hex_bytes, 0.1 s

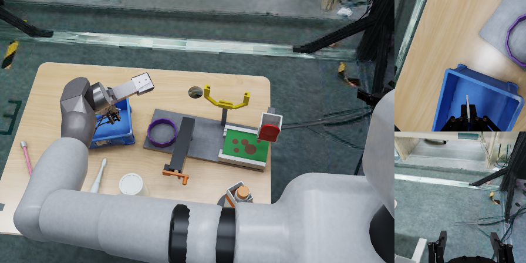R 508 971 682, -7 57 82, 100 2 7, 70. L -242 1016 645, 5 90 43, 44 37 -82, 5. Camera 1115, 0 87 49, 100 0 0

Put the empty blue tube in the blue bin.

8008008008008008000007E780F84D8047D2805FFF
